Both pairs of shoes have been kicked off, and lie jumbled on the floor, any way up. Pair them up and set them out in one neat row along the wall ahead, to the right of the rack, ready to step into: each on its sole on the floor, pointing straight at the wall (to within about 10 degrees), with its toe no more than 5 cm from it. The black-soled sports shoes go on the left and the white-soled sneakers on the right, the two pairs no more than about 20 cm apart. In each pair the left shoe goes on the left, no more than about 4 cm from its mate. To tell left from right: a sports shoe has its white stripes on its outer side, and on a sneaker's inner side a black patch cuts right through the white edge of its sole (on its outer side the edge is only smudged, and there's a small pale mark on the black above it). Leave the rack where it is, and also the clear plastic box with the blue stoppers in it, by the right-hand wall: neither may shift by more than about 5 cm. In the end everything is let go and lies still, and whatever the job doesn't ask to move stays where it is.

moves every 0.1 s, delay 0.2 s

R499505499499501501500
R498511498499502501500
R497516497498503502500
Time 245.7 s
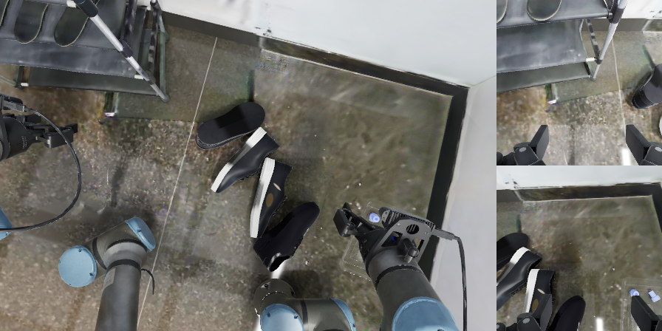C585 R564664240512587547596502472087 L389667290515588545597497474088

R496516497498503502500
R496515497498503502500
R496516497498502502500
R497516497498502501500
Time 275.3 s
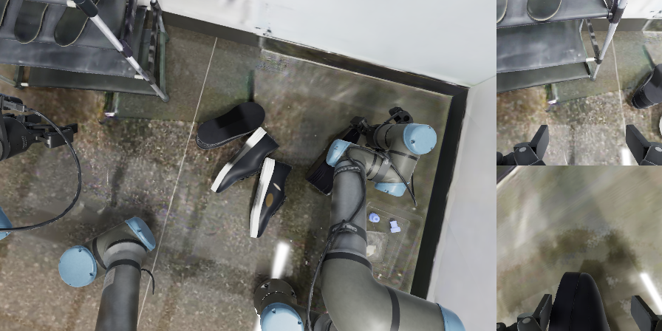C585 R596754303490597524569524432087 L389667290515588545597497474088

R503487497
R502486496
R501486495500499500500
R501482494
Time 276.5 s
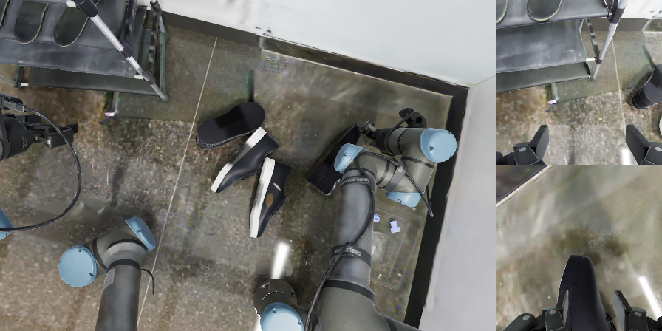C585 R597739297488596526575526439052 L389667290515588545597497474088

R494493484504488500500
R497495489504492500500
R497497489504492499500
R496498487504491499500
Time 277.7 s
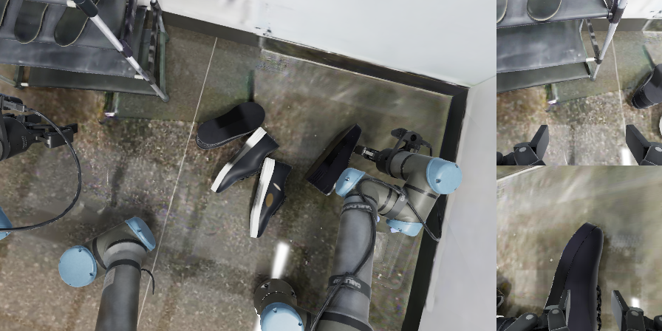C585 R592736283479592533592530473050 L389667290515588545597497474088

R494499484505489499500
R496499487505491499500
R495499487505492499500
R495499486505491499500
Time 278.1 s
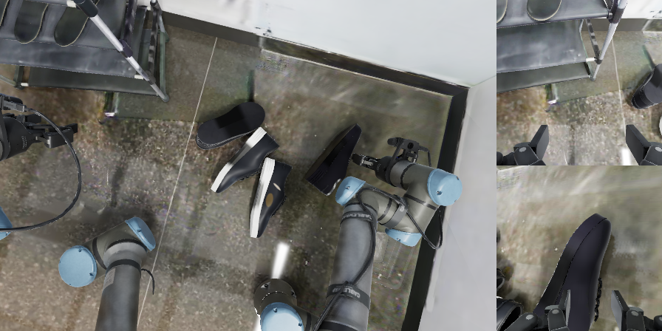C585 R590736279476590535594530486050 L389667290515588545597497474088

R494499484505489499500
R496499487504492499500
R496499487505492498500
R495499486505491498500
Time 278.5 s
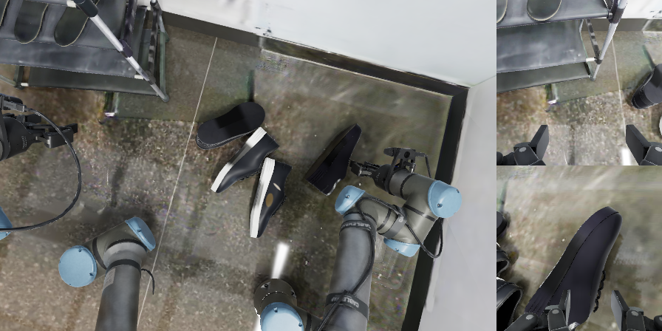C585 R588735274473589538596529500050 L389667290515588545597497474088

R494499484506489498500
R496499488505492499500
R496500487505492499500
R495500486505492498500
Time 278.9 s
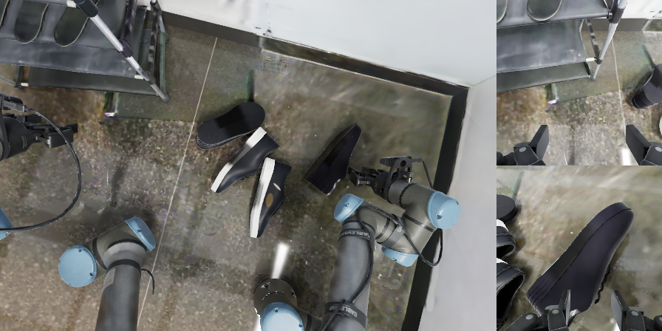C585 R586735269470587540595527513050 L389667290515588545597497474088

R494499484506490498500
R496499488505492498500
R496499488505492498500
R495500486506492498500
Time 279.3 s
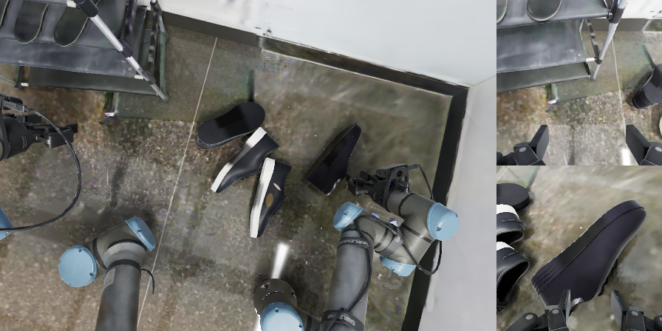C585 R584735264468585542594524525050 L389667290515588545597497474088

R494499483507490498500
R496499487505492499500
R496499487505492498500
R495500486506492498500
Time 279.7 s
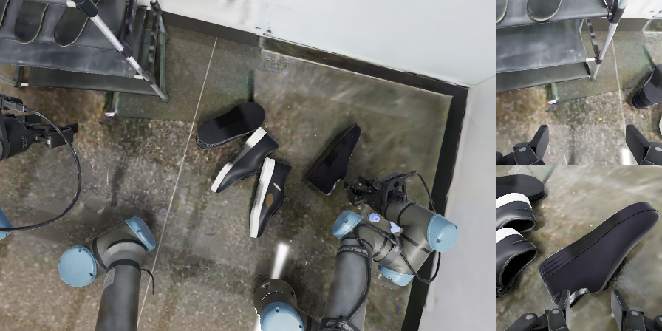C585 R583735260465582545591519537050 L389667290515588545597497474088

R494499484507490497500
R495499488505493498500
R495500488505493498500
R495501488506493498500
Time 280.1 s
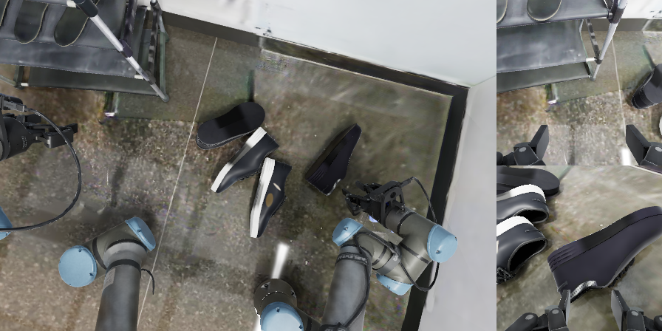C585 R581735255462580547587513548050 L389667290515588545597497474088

R495501487507492498500
R495501488506493498500
R497501492503495499500
R497501493503495498500
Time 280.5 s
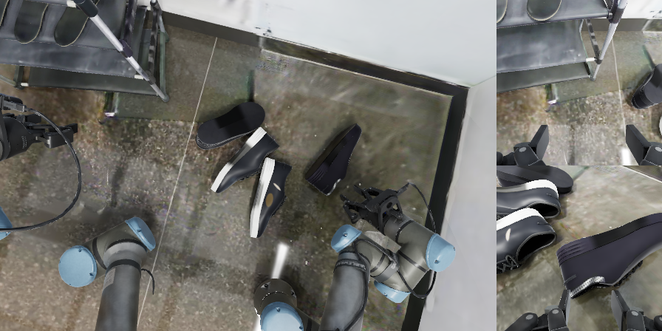C585 R579736251459577549582508556050 L389667290515588545597497474088

R496502494503495499500
R495503493505495498500
R496503494504496499500
R497503493504496499500
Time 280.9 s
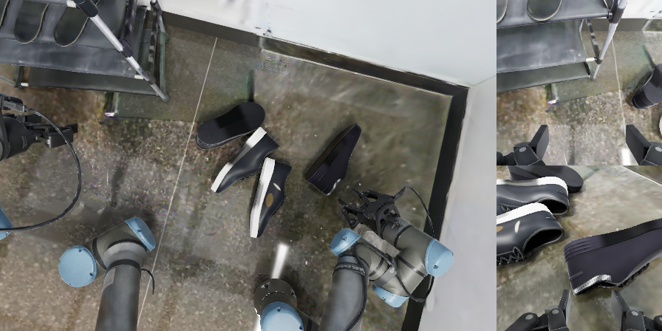C585 R578736248458576549578503562050 L389667290515588545597497474088

R497502494503496499500
R497503495503497499500
R497503496502497499500
R497502496502498499500
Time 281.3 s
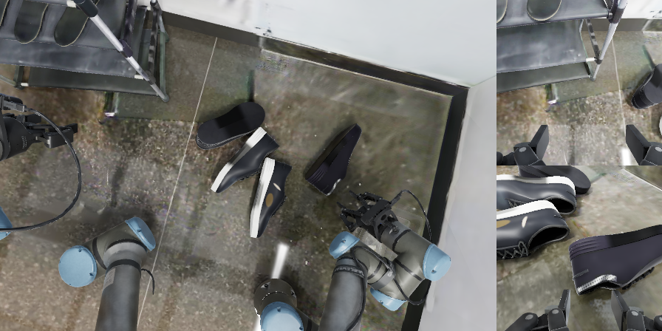C585 R576737246456574551575499566050 L389667290515588545597497474088

R497503496502498499500
R498502497502498499500
R498502498502498500500
R498502497501498500500
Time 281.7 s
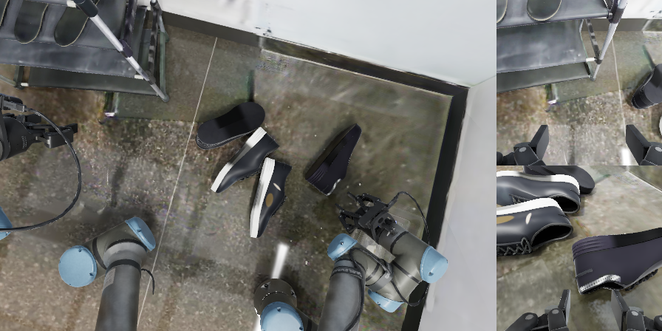C585 R575738245456574551573496568050 L389667290515588545597497474088

R498502497
R499502497501498499500
R499502498
R499502498502498499500
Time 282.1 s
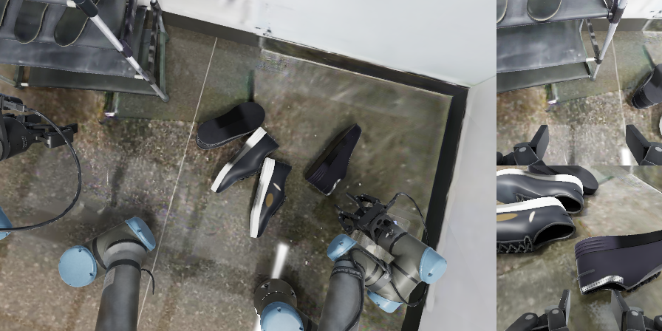C585 R575739245455573551571495570050 L389667290515588545597497474088

R498502498
R498502497
R498502497501499500500
R498501498
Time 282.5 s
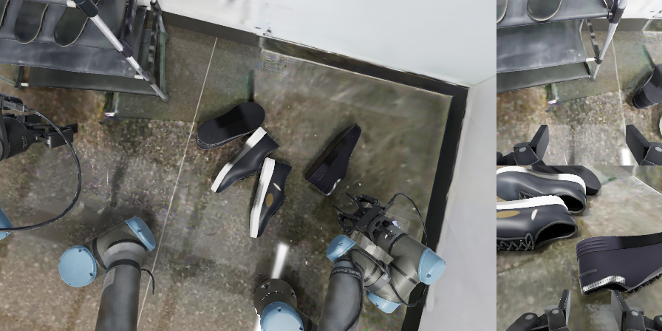C585 R574739244455573552570493571050 L389667290515588545597497474088

R499501498502498500500
R499502498
R499502498
hold
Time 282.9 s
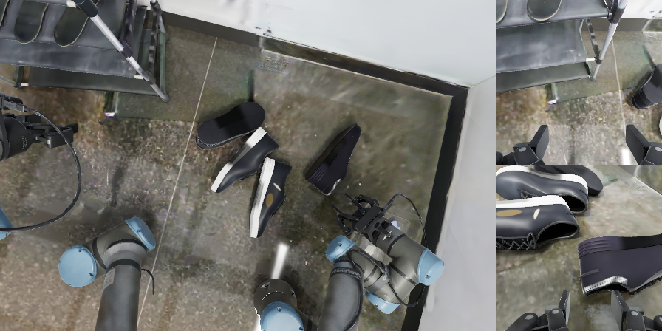C585 R574740244454572552568492572050 L389667290515588545597497474088

hold
hold
R499506501501499501500
R498511503502498503500
R499510502502499503500
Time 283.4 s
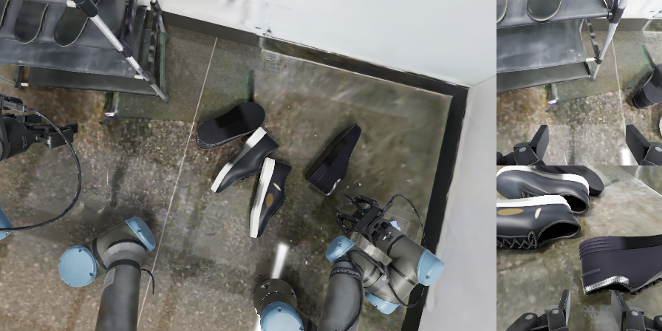C585 R574740244453572552568491573050 L389667290515588545597497474088

R499510502502499503500
R499511503502499504500
R497516504502498505500
R498515505502498505500
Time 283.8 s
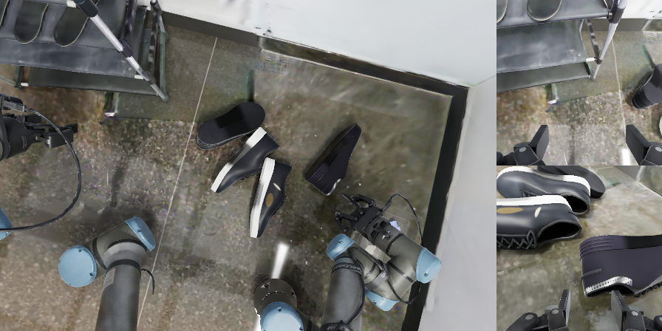C585 R573744245450568553567492574050 L389667290515588545597497474088

R498515505502498504500
R499510504502499503500
R498510504502499502500
R497511505501499502500
